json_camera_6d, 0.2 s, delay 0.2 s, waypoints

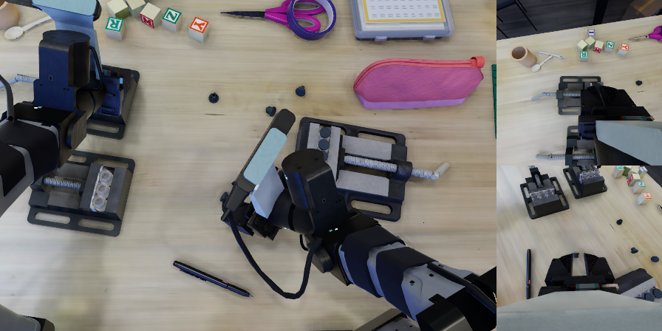R -29 43 856, -69 -17 71, 49 -83 28, 32. L -231 -158 861, 6 -45 89, 98 19 2, 15. Camera 859, 7 -33 -94
{"right": {"position": [-0.029, 0.043, 0.856], "rotation": [-0.537, -0.536, -0.651, 0.489, -0.827, 0.278], "gripper": 0.032}, "left": {"position": [-0.231, -0.158, 0.861], "rotation": [0.177, -0.876, -0.450, 0.982, 0.186, 0.025], "gripper": 0.015}}

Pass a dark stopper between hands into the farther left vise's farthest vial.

{"right": {"position": [-0.029, 0.044, 0.857], "rotation": [-0.538, -0.539, -0.648, 0.491, -0.825, 0.279], "gripper": 0.032}, "left": {"position": [-0.230, -0.153, 0.865], "rotation": [0.182, -0.880, -0.438, 0.981, 0.193, 0.019], "gripper": 0.010}}
